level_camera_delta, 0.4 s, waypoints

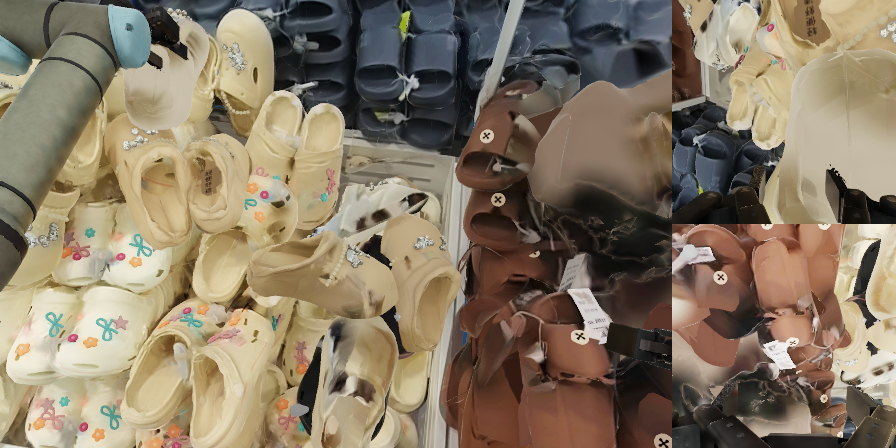R 343 599 216, 7 89 45, -98 -3 21, 88. L -286 716 776, 48 85 23, -88 48 5, 52. Camera 1952, 0 85 52, 100 0 0

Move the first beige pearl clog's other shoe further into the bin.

L498447465487487500499
